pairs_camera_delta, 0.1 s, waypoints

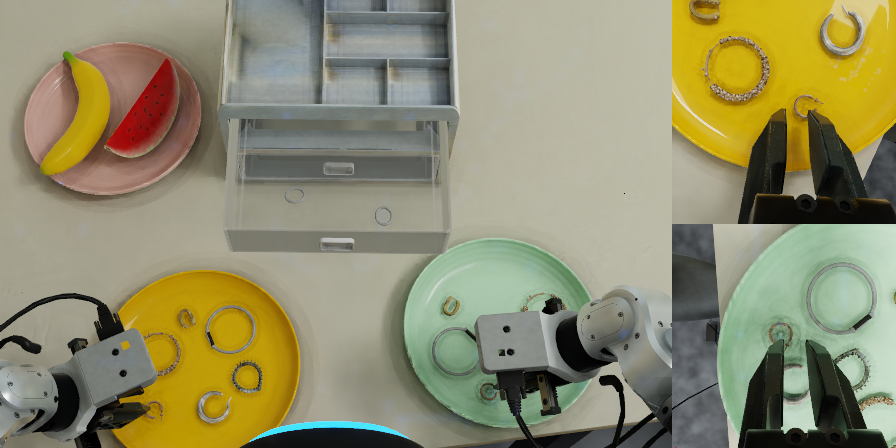R 161 147 856, -50 39 77, -8 -91 41, 14. L -191 170 847, 46 16 87, 42 83 -38, 15. Camera 874, 0 -41 -91

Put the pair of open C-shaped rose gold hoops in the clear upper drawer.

R: position x=+2 y=+1 z=-1 rotation rx=-0.3 ry=+0.2 rz=+0.4 grip=+1 | L: position x=-3 y=+1 z=+0 rotation rx=-0.4 ry=-0.3 rz=+0.0 grip=+1
